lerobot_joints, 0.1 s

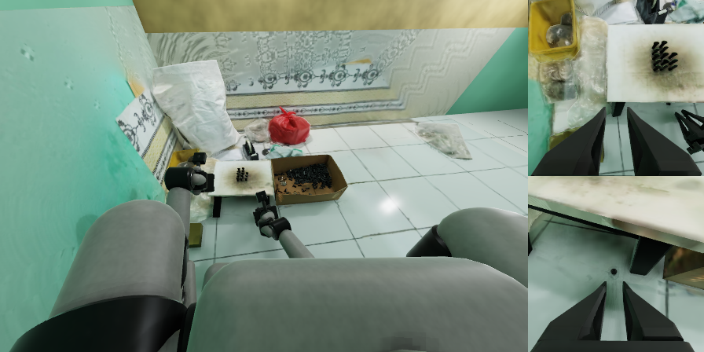R joints 18 -5 -28 -87 -11 28 7, 498 65 44, 71 26 -65, 35 -94 0, 23. L joints 12 17 12 -132 14 80 -5, 515 283 218, 62 1 -79, 1 -100 0, 30. Torso joints 13. Base. Camera 65 59 732, 69 -1 -72, -1 -100 0
{"right_j1.pos": 18.4, "right_j2.pos": -4.5, "right_j3.pos": -28.2, "right_j4.pos": -87.3, "right_j5.pos": -11.3, "right_j6.pos": 27.8, "right_j7.pos": 7.4, "right_grip.pos": 26, "left_j1.pos": 11.6, "left_j2.pos": 17.2, "left_j3.pos": 12.5, "left_j4.pos": -132.2, "left_j5.pos": 13.5, "left_j6.pos": 79.6, "left_j7.pos": -5.0, "left_grip.pos": 33, "t1.pos": 13.3, "forward.pos": 0.0, "left.pos": 0.0, "turn_left.pos": 0.0}

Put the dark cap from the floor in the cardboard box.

{"right_j1.pos": 16.0, "right_j2.pos": -8.5, "right_j3.pos": -25.8, "right_j4.pos": -78.0, "right_j5.pos": -13.0, "right_j6.pos": 23.5, "right_j7.pos": 7.4, "right_grip.pos": 26, "left_j1.pos": 11.6, "left_j2.pos": 17.2, "left_j3.pos": 12.5, "left_j4.pos": -132.2, "left_j5.pos": 13.5, "left_j6.pos": 79.6, "left_j7.pos": -5.0, "left_grip.pos": 33, "t1.pos": 13.2, "forward.pos": 0.0, "left.pos": 0.0, "turn_left.pos": 0.0}
